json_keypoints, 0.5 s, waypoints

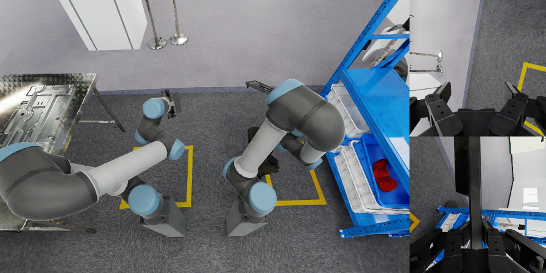R 516 -563 199, 81 -41 -42, 34 -27 90, 12. L 482 161 290, 72 -8 -69, -69 -19 -70, 75. Camera -199 -21 1030, 53 1 -85, -1 -100 -2
{"right": {"points": [419.3, -512.8, 250.1, 510.6, -558.3, 185.0, 521.3, -566.7, 213.5]}, "left": {"points": [395.1, 169.8, 372.4, 448.8, 151.6, 256.4, 514.4, 169.7, 323.1]}}

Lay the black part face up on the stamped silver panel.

{"right": {"points": [443.6, -334.2, 268.7, 545.8, -355.8, 208.8, 553.8, -359.2, 227.2]}, "left": {"points": [426.0, 158.1, 338.8, 506.9, 134.1, 244.6, 547.9, 135.7, 313.3]}}
